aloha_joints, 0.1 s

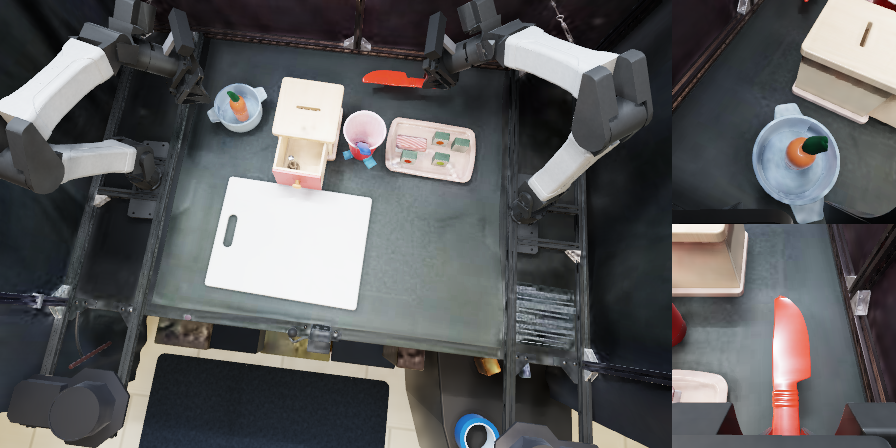R joints -57 98 65 -26 -31 -45, 293 -203 81, 9 67 -74, 100 -9 4, 22. L joints 74 61 44 -43 36 41, 200 329 120, 23 -67 -71, -92 -39 6, 69. Camera -294 -23 954, 23 1 -97, 9 -100 1
[1.293, 1.069, 0.762, -0.749, 0.622, 0.711, 0.94, -0.993, 1.707, 1.129, -0.457, -0.547, -0.782, 0.30]

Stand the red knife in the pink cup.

[1.376, 1.209, 0.906, -0.951, 0.765, 0.790, 0.61, -0.954, 1.638, 1.258, -0.620, -0.443, -0.919, 0.00]
